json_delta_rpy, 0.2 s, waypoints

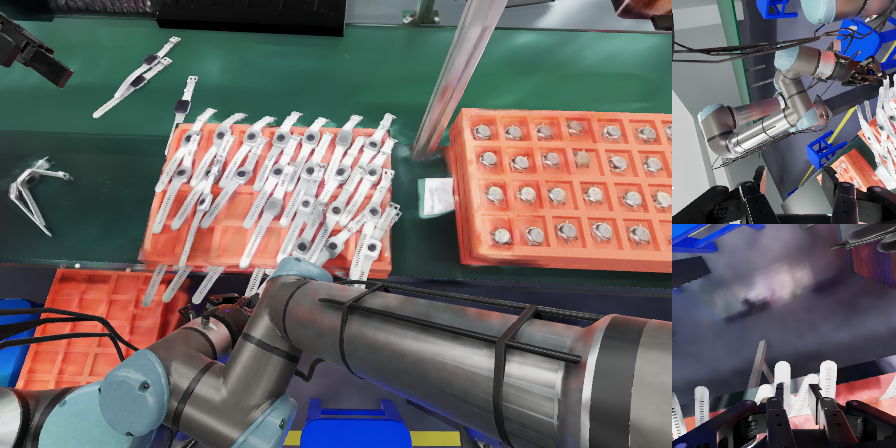R 189 142 51, 46 -20 -86, 38 93 -2, 28. L 342 289 467, -50 -80 -33, 48 6 -88, 59. Camera 75 -5 710, 39 1 -92, 1 -100 -1

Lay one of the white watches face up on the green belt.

{"right": {"position": {"x": -8.3, "y": -15.2, "z": -1.5}, "rotation": {"roll": 0.2, "pitch": -2.1, "yaw": -0.6}}, "left": {"position": {"x": -0.1, "y": 0.1, "z": -0.1}, "rotation": {"roll": 0.0, "pitch": 0.1, "yaw": 0.0}}}
